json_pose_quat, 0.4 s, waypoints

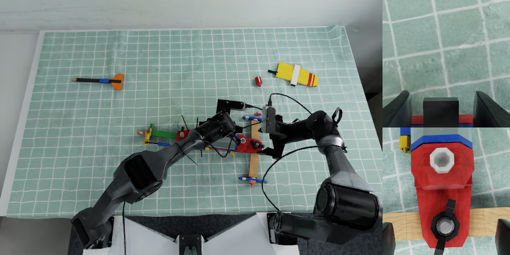R 268 -244 99, 8 49 -87, 99 -16 0, 74. L 330 -111 64, 29 -8 -95, -17 -98 3, 44. Camera 6 0 928, 36 -1 -93, -2 -100 0
{"right": {"position": [0.268, -0.244, 0.099], "rotation": [0.166, -0.738, -0.625, -0.194], "gripper": 0.074}, "left": {"position": [0.330, -0.111, 0.064], "rotation": [0.030, 0.985, -0.082, 0.149], "gripper": 0.044}}

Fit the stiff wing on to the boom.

{"right": {"position": [0.296, -0.273, 0.138], "rotation": [0.098, -0.798, -0.556, -0.211], "gripper": 0.065}, "left": {"position": [0.347, -0.096, 0.087], "rotation": [0.038, 0.988, -0.051, 0.143], "gripper": 0.040}}
